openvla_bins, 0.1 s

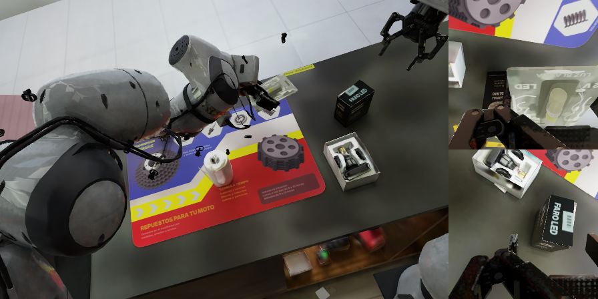R 447 -231 817, -31 73 60, -74 -59 34, 75. L 129 -156 897, 65 15 74, -44 -72 53, 82. Camera 876, -19 -50 -84

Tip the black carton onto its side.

130 126 138 118 129 139 219 117 130 128 128 129 130 237
